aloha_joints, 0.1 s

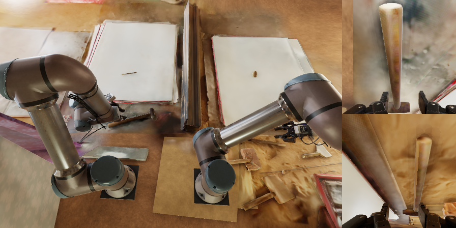R joints 15 -43 87 -90 -72 -158, 335 -643 69, 15 71 -69, -97 23 3, 50. L joints 106 -56 135 -173 -131 85, 418 293 72, 22 -62 -75, 94 33 0, 50. Camera -179 -40 1082, 52 3 -85, 5 -100 0
[1.844, -0.975, 2.365, -3.025, -2.282, 1.487, 0.57, 0.257, -0.757, 1.518, -1.579, -1.249, -2.758, 0.57]

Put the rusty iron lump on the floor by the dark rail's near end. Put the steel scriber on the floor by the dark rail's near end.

[1.794, -0.986, 2.189, -2.855, -2.220, 1.449, 0.57, 0.366, -0.779, 1.539, -1.785, -1.077, -2.334, 0.58]
